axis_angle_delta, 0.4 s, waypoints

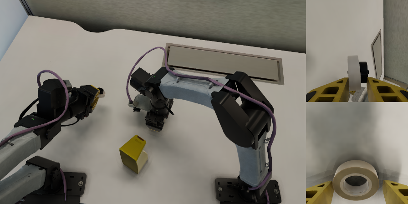R 234 -23 19, 0 -1 -100, 95 -31 0, 55. L 271 193 113, 72 -44 -54, 46 -28 84, 20. Camera -113 -14 792, 47 2 -88, 4 -100 0

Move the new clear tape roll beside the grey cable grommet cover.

right position: 2.0 -0.4 2.5; rotation: 0.06 -0.07 1.00 7.1; gripper: 4.1
left position: 0.0 0.0 0.0; rotation: 0.54 -0.06 -0.84 0.8; gripper: 1.6
